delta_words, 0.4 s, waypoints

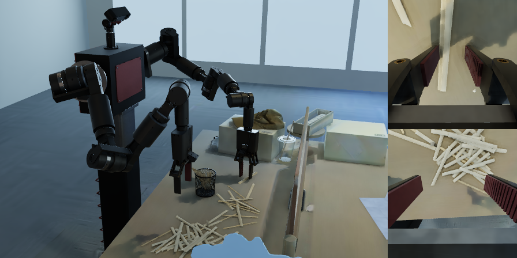R -37 704 1337, 1 100 2, -36 2 -93, 86. L 237 871 1776, 0 100 -2, -83 1 56, 40. Camera 885, 0 34 94, 100 0 0

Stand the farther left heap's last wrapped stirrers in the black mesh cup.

R right 0 L left 1 up 1 away 1 tipaway 0 close 14
